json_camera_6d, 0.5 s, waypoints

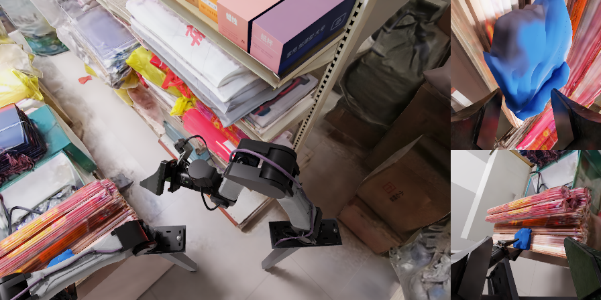R -226 89 833, -93 -25 26, 30 -15 94, 87. L -573 464 960, -41 -20 89, -42 -83 -38, 59. Camera 795, -2 -47 -88
{"right": {"position": [-0.226, 0.089, 0.833], "rotation": [0.198, -0.957, -0.212, 0.298, -0.147, 0.943], "gripper": 0.087}, "left": {"position": [-0.573, 0.464, 0.960], "rotation": [-0.810, 0.526, -0.258, -0.417, -0.827, -0.378], "gripper": 0.059}}

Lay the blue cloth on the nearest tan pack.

{"right": {"position": [-0.225, 0.089, 0.833], "rotation": [0.198, -0.957, -0.212, 0.300, -0.147, 0.943], "gripper": 0.087}, "left": {"position": [-0.575, 0.462, 0.958], "rotation": [-0.811, 0.527, -0.255, -0.411, -0.822, -0.393], "gripper": 0.060}}
